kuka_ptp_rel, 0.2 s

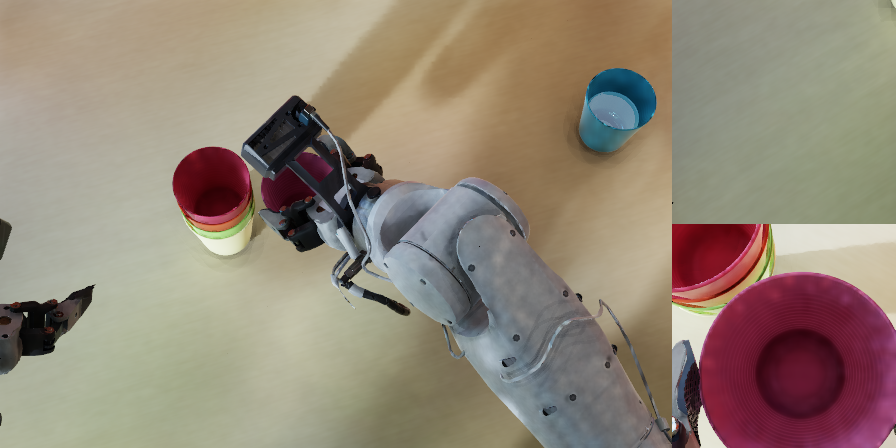R joints -61 -77 68 -94 -69 -7 60, 550 -85 150, 65 39 -65, 52 -86 0, 83. L joints 70 -69 -79 -103 60 -15 -59, 522 179 174, 66 -39 -64, -52 -86 0, 102. Camera 179 -12 1037, 34 -10 -94, -29 -96 0

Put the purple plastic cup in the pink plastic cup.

R: PTP_REL {A1 2.78, A2 -0.25, A3 0.93, A4 -3.96, A5 1.64, A6 1.17, A7 6.71}
R: GRIP(65.1)
L: GRIP(102.4)
